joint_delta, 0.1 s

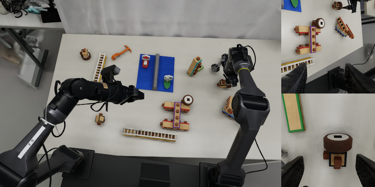R joints -2 133 -109 -14 67 83, 482 -372 82, 8 -24 -97, -98 -17 -4, 70. L joints -23 68 -61 -42 58 -9, 221 71 318, 24 -71 -66, -11 -69 71, 51. Camera -38 35 950, 39 3 -92, 11 -99 2

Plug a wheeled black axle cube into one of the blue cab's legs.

R496499512489500504501 L500500500500500500501
